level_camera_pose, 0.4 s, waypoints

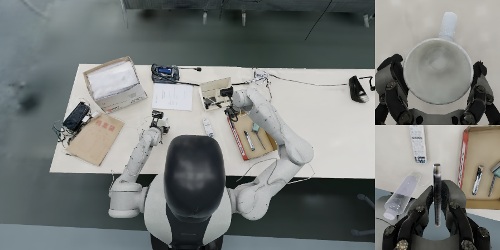R 243 1014 402, -12 99 6, 96 10 26, 11. L -175 1197 388, 12 83 55, 98 0 -22, 95. Camera 1277, 0 95 31, 100 0 0
R561754351488599506596510526011 L456799347512583555598500478095

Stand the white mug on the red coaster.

R534753361479598506597519518000 L456800347512583554597500478120
